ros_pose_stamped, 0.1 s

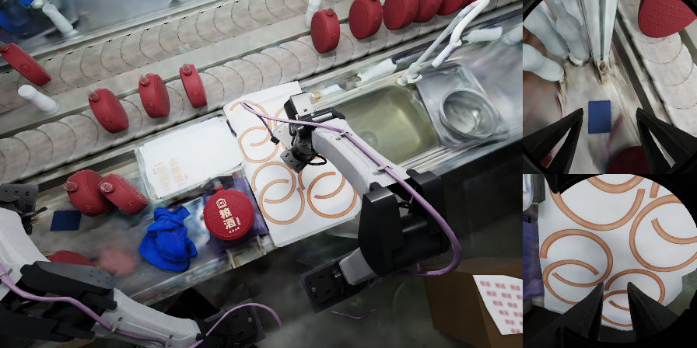R 340 -194 93, 8 3 -100, 36 -93 0, 32. L 486 541 123, 30 48 -82, 92 -38 12, 71. Camera 151 -3 764, 27 -11 -96, -39 -92 0
right_pose: {position: {x: 0.3400, y: -0.1936, z: 0.0926}, orientation: {x: -0.982, y: -0.183, z: -0.041, w: 0.006}}
right_gripper: {position: 0.0319}
left_pose: {position: {x: 0.4860, y: 0.5414, z: 0.1232}, orientation: {x: -0.783, y: -0.545, z: -0.275, w: 0.116}}
left_gripper: {position: 0.0709}

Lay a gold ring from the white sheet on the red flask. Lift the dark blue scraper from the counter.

right_pose: {position: {x: 0.3424, y: -0.1908, z: 0.0744}, orientation: {x: -0.979, y: -0.205, z: -0.020, w: 0.001}}
right_gripper: {position: 0.0307}
left_pose: {position: {x: 0.4811, y: 0.5440, z: 0.0763}, orientation: {x: -0.797, y: -0.548, z: -0.226, w: 0.114}}
left_gripper: {position: 0.0720}
